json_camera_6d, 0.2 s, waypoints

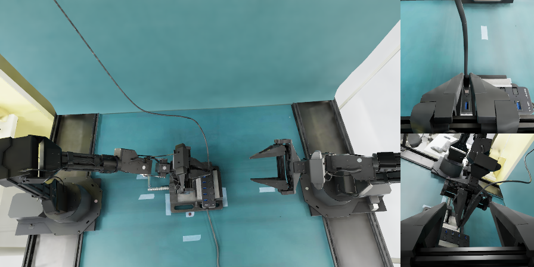R 152 98 675, -100 7 3, -7 -100 0, 55. L 25 128 818, 90 14 41, 6 90 -43, 7. Camera 917, 0 -43 -90
{"right": {"position": [0.152, 0.098, 0.675], "rotation": [-0.031, 0.002, -1.000, -0.074, -0.997, 0.000], "gripper": 0.055}, "left": {"position": [0.025, 0.128, 0.818], "rotation": [0.431, -0.416, -0.801, 0.060, 0.899, -0.435], "gripper": 0.007}}

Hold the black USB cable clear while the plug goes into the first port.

{"right": {"position": [0.136, 0.088, 0.681], "rotation": [-0.029, 0.140, -0.990, -0.063, -0.988, -0.138], "gripper": 0.054}, "left": {"position": [0.027, 0.142, 0.813], "rotation": [0.510, -0.303, -0.805, 0.006, 0.937, -0.349], "gripper": 0.000}}
